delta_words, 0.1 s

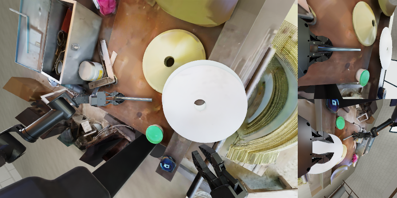R -9 466 -231, -63 47 62, 50 -38 78, 40. L -483 687 -82, 63 78 -3, -2 -2 -100, 20. Camera 707, -39 91 -11, 92 40 0

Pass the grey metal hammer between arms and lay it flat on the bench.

R right 0 open 1 L left 1 near 1 tipaway 0 open 20
